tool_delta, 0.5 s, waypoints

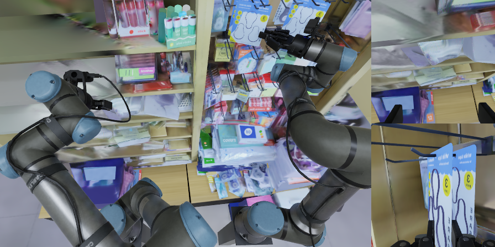R 306 471 743, -83 -1 55, 55 7 83, 22. L -347 619 485, 0 87 49, 100 0 0, 88. Camera 1615, 0 83 55, 100 1 0

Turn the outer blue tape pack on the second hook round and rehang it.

R499494501500500500478
